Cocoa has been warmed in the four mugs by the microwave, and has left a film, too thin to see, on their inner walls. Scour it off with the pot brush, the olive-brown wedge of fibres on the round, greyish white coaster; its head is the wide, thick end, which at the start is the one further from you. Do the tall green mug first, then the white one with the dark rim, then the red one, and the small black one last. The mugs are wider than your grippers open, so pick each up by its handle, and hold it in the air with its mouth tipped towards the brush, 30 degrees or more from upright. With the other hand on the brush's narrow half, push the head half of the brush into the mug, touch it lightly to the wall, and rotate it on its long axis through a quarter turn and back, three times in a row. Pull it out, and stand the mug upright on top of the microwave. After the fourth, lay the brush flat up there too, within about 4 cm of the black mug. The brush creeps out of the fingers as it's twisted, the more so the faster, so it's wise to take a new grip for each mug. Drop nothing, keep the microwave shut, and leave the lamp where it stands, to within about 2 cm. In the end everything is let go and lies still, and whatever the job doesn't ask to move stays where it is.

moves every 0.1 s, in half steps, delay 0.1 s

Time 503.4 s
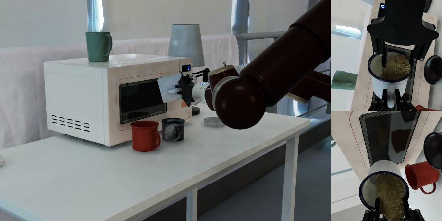C512 R517555586403524494524596488039e658562561 L509554577460508591525597502013e535535432

R501502496584478505490e532478579 L496490485
R502502496592474504490e531472587 L498494484
R502504496594474504490 L498498482
R501502496594476504490 L501500480
R501502496594476504490 L501502480
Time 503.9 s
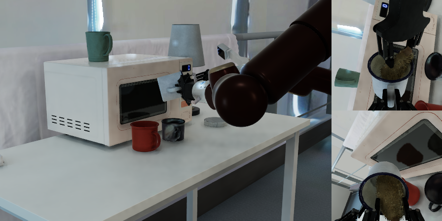C512 R517555586403524493512569572039e664555580 L509553573460509591524597502013e535533428

R502502498592476506490 L500506482
R502502500590476506490 L500510484
R502502500572482503490 L502510488
R502500502556486503490 L501510490
R502500502508498499490 L501504496
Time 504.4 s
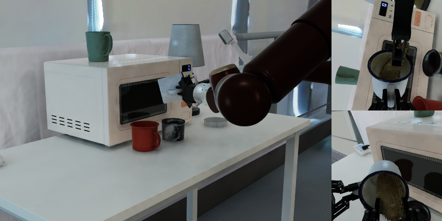C512 R517555586403524493495508600039e667547593 L510554571460508591524597502013e535532426

R499500504464510495490 L498500500
R499500504434518495490 L497496506
R501500504416522495490 L494492511
R501502504410524494490 L494494513
R501500504408524494490e480554407 L494494513
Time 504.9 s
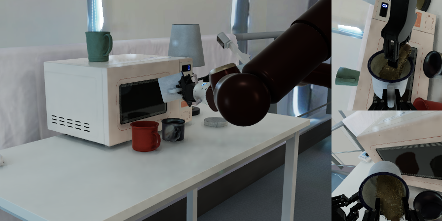C512 R517555586403524492507553585039e665551585 L509553572460508591524597502013e535532427

R501502504406526494490e475550398 L496498516
R501502506404526494490 L496500518
R501504504408524494490 L496504516
R501504504410524494490 L498506514
R502504502428520495490 L501508510
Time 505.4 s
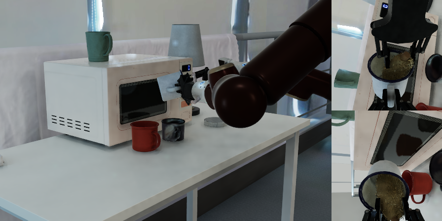C512 R517555586403524493523597511039e659561564 L509553576460508591525597502013e535534431

R502504502446514497490e495504479 L501506508
R502502500492502501490e518496529 L500500502
R502506500538492501490 L499498496
R501504496568482503490 L497494490
R501502494584478503490 L498492486
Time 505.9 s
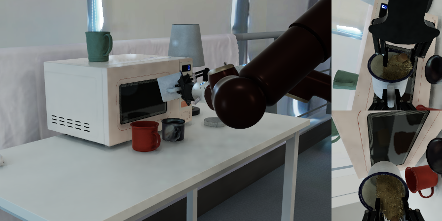C512 R517555587403523494523597501039e659561564 L509554577460508591524597502013e535534431

R502502496590476504490 L498496482
R502502496594474504490 L499498480
R502502498594476504490 L501502480
R500502498588478505490 L500502482
R500502498554486503490 L500502488
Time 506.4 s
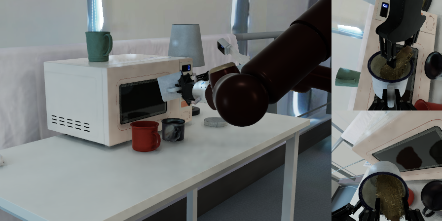C512 R517555586403523493508556582039e665553583 L509553573460508591524597502013e535532428

R502502500552486501490 L499506490
R502500502572482503490 L502508488
R500500502554486503490 L502508488
R500502502540490503490 L501508490
R502500502546488504490 L501510492
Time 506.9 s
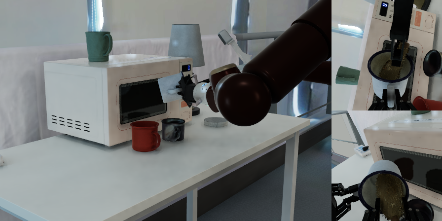C512 R517555586403524493497516599039e667546593 L510554571460508591524597502013e535532426

R502502502528492500490 L501508494
R499500504506498499490 L501508496
L501506496
L501506496
L501506496
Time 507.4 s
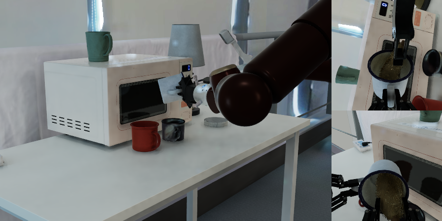C512 R517555586403524492492500600038e667544596 L510554570460508591524597502013e536532425

L501506496
L500504498
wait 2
R515498490
R529498478
R551492480
R564486486
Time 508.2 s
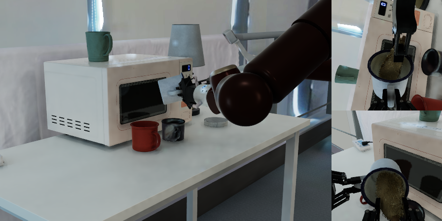C512 R521555584403525493493500600038e671543596 L510555570460508591524597502013e536532425

R571482497
R571482497
R556498517500504500490 L498478502502500498490
R542514536500506502490 L494454501503498494490
R532526547500508502490 L483430504508492483490
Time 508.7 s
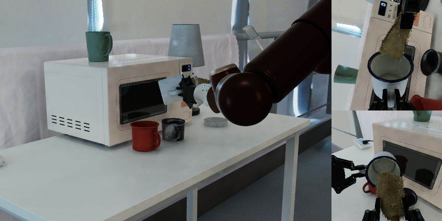C512 R536552587403524495495500600038e686537598 L510553570460509591527596502013e536532425

R526534552500510500490 L479422505514488472490
R522534551500510500490 L475422507516486470490
R521534553500510500490 L473424507516486470490
R521534553500510500490 L469428504516486470490
R521534553500510500490e514506488 L467428504516486470490
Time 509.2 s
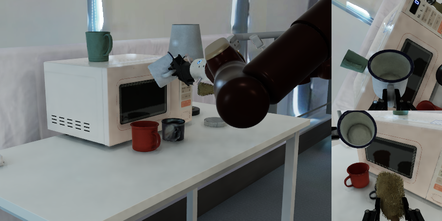C512 R543560602403522504504499600038e692534597 L503538571452513587551585516013e535533428

R519534553500508500490e510508485 L463430503516486470490
R517534553498510502490 L461430505518488470490
R517534555500510502490 L457432504516486470490
R517534553500510502490 L451436504514484470490
R515534554500510502490 L449440505516486468490e502522559
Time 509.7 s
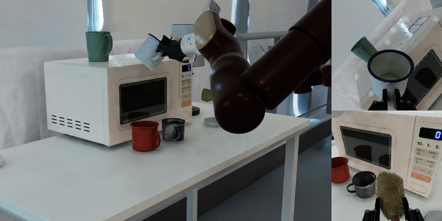C512 R547568617403521513513499599038e695535595 L494524571446518582570563533013e535537437

R516534550500510502490 L445444507516486468490e504520563
R515534552500510500490 L440454508516484468490
R515536552498510500490 L438458512516484470490
R513534552500510502490 L434474514516486468490
R511534552500510502490 L431482515516486468490
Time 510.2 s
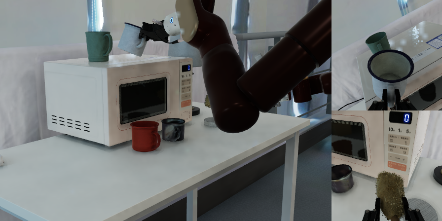C512 R552577632405520523523498597038e694537593 L480514574442525577580535549013e536541453

R510538550500510502490 L431498517514484468490
R510536546500510502490 L437506520514486468490
R505524525 L462506511509492479490e494488528
R502522516500502502490 L469510508506492487490e491488511
R502524516500502502490 L470514510506494489490
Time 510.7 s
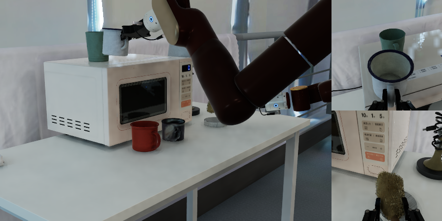C512 R555584643407519530531498595038e690540592 L467516578441532574580509560013e537540466

R504530517 L476520513506496487490
R500522512498502502490 L479512509505496491490
R497518506 L485508506504496497490
R496518498 L491508505
R496516498 L494510503e492494487
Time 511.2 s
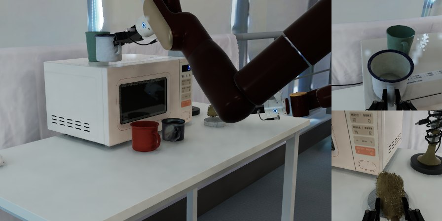C512 R556590648407518533533499594038e687543591 L462520580441534573578501563013e537540469

R498514498 L496514503e488492484
R497510496 L494506501
R495510491 L498504502
R495514491 L500506502
R495510491 L500506502
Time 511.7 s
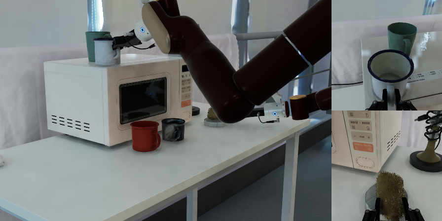C512 R556593649407518533533499594038e686544591 L461523580440534573577500563013e536539467

R497504492
R497504492
R497504492
R497504492
R497504490
R497504492
R497502492
R499502494
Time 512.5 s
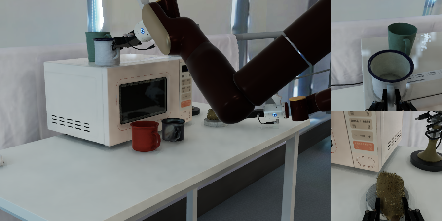C512 R556593648407518532533499594038e685544590 L461523580440534573577500563013e536539466

hold
hold
hold
R500502500500500500529 L500502500500500498528
R500500500500500500529 L500502500500500498528
R500500500500500500524 L500500500500500500522
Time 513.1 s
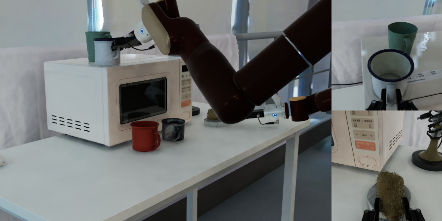C512 R555594648407518532532499595050e685544590 L460524580440534573577500563025e536539466

R499496504502500500507 L502496500500500500506
R499496504 L502496500
R499496504 L500496500
L498496500
L510490485
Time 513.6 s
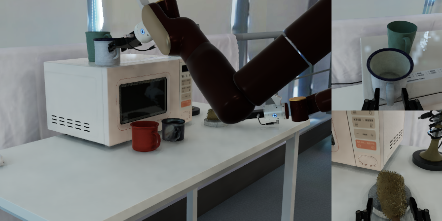C512 R555594647407518532532499595065e685544590 L461524580441534573578500563039e536540466

L522482469
L533506462
L539530463
L542550469
L540550471500496500500e527528451
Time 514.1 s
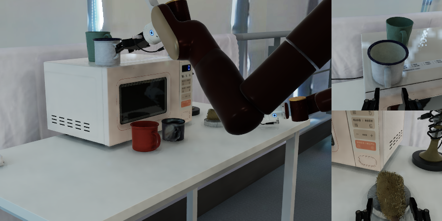C512 R555594648407518532532499595065e685544590 L469527573441534573578500563039e541545459

L538552471e527524451
L542558475
L540558475498498500500
L540558475498496500500
L541558477
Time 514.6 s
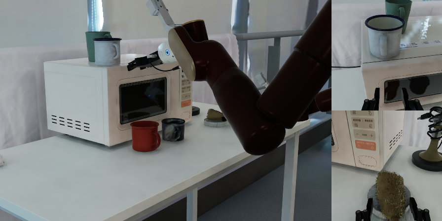C512 R555594648407518532532499595065e685544590 L477538566438533571575500566039e548552449

L539560477498498498500
L537560477498496500500
L539558477
L541560477498498498500
L539560477
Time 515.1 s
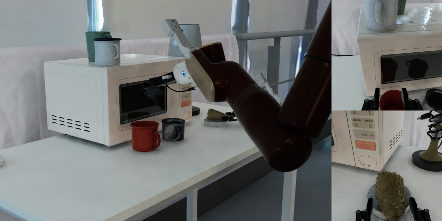C512 R555594648407518532532499595065e685544590 L487551561436534569573500568039e558556440

L539560479498498500500
L537562477498496500500
L539562481
L537564481498498500500
L532566484
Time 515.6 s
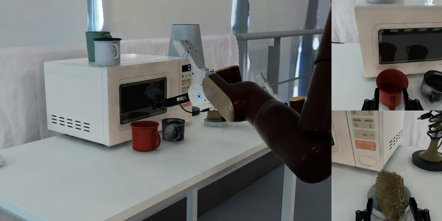C512 R555594648407518532532499595065e685544590 L495565556434533567571500570039e567558432

L528568487498498498500
L517548492
L510540497
L508536501498498500500
L510540499
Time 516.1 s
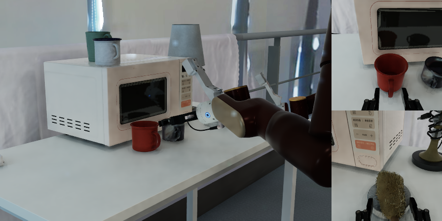C512 R555594648407518532532499595065e685544590 L500577553433534566570500571039e572558428

L508532501
L504522501
L501518504
L499516506
L497514506500498500500
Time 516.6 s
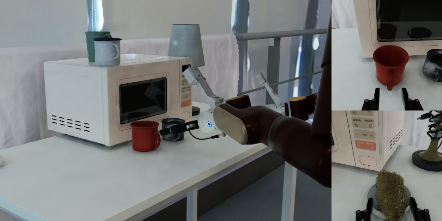C512 R555594648407518532532499595065e685544590 L500583554433535565570500572039e573559429

L495512507
L497514508
L497510506
L499504504
hold
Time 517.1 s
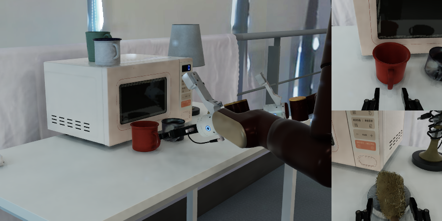C512 R555594648407518532532499595065e685544590 L499586555432535565569500573039e573559431

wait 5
L491502511500502500500
R500500500498502500500 L481506520500506500500
R498498500498504500500 L475508521
R496496498 L474510517
R498498498498502502500 L482508518500502500500
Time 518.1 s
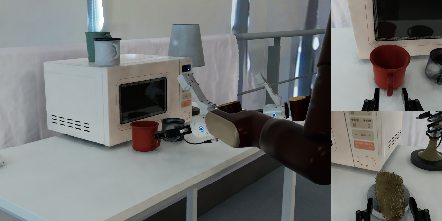C512 R555593648407518533533499594065e685544590 L496587559434534567571500570039e570559434

L486506514
R498500498 L487506510
R496498499498504502500 L491506509
R496498499 L491506509
L491506509
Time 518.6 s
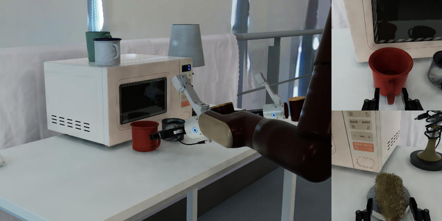C512 R555593648408517534535500594065e685545590 L493589562434534567572500570039e568560437

R500498500498504500500 L493504507
R498498500 L495504505
R498498500498502502460 L498502504500502500460
R500500502498502502460 L498500502500502500460
R500500502500502500460 L498500498500500500474
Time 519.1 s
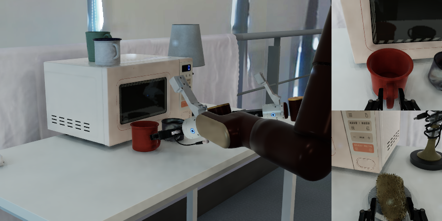C512 R555593648408518535536502593047e685545589 L491589564435534568572500569020e567560439

R500500500500502500460 L498500498500498500487
R498500498500500500460 L498502498500498500487
R498500498500500500460 L500502498500500500487
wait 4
R499484490 L500480500498502504490
R499468480 L500462500497504508490
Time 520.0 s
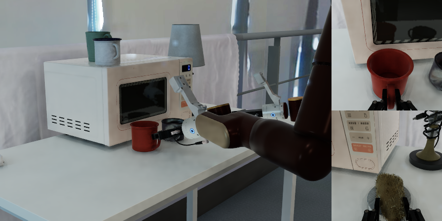C512 R554592647409518536537502593040e686544589 L491589563435535568572501569014e566559438

R498452466500494500490 L498452502494508515490
R498446455500490500490 L498458504491510523490
R497454463500490500490 L497468506493510521490
R497456461500490498490 L501472506493510521490
R498452455502490498490 L499466504491512525490
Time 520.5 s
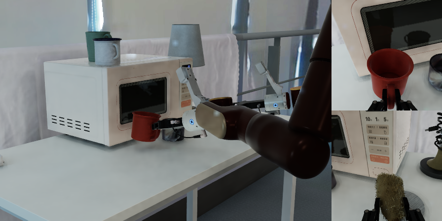C512 R553582638407519530531502595040e692540591 L491581563435529570576517563014e562557435

R497458463502492500490 L501472506493510519490
R497462461500490498490 L499472506491510519490
R498454455500488498490 L503468506489512523490
R496456465500492500490 L499470504493508519490
R497460463500492500490 L505474507493510519490
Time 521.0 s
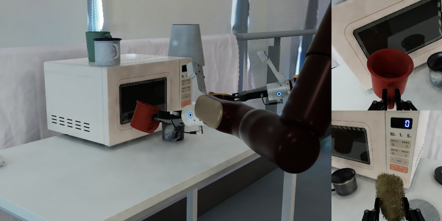C512 R552571627404520522523501597040e697535594 L492575564437523574576536554014e557553432

R498454453500488498490 L507472507491512525490
R497458463502490498490 L503472506493510521490
R497456463502492500490e510488503 L505472507493510519490
R496454455500490500490e510488503 L507468507491512525490
R497460463500492500490 L505474507491510519490
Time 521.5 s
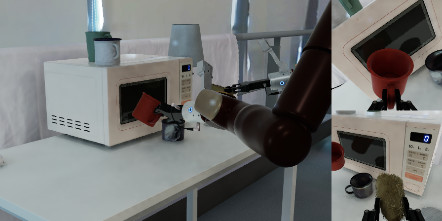C512 R551561616403521514514501599040e699531595 L493570565440517578572554543014e552549429

R495468463502492498490 L509474507491510521490
R494470455500490498490 L511468507488512529490
R489470448500490500490 L515466510488514531490
R487478448502490500490 L517466510488516531490
R483484445500490500490 L519468511486516530490
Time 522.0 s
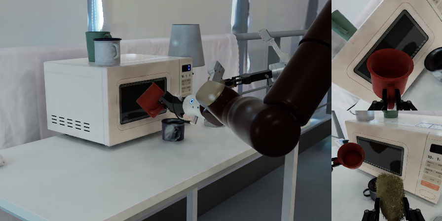C512 R550554605403523506506500600040e699529597 L496563566445512583561574529014e547544427

R481484445500490500490 L519468511488514533490
R479484447500490500490 L523472511488514531490
R476486451500492500490 L523478511488514529490
R484490470 L513482508493510519490
R483492476500494500490 L511488506494508513490
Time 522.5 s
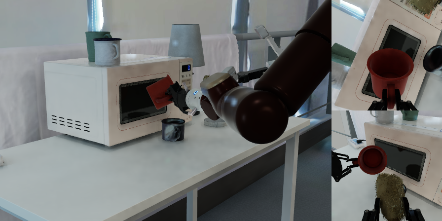C512 R545551592403523499499500600040e695533596 L502558568453509588541590513014e542539425

R481496477500494498490 L513488506494508515490e496496498
R481496479 L513486506494506515490e498498500
R484498484500496500490 L511488506496504514490
R489500491 L508490503499504508490
R490500497 L508494503497504506490
